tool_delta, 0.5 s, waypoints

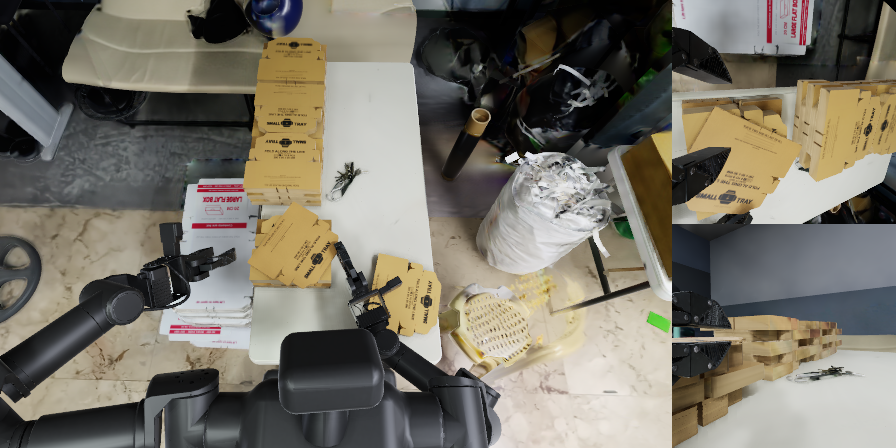R 17 1135 405, -40 4 91, 2 100 -3, 15. L -306 996 343, 34 75 57, 94 -32 -14, 71. Camera 1241, 1 92 39, 100 -1 0

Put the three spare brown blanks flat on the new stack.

R500507501500500500525 L500500500500500500499
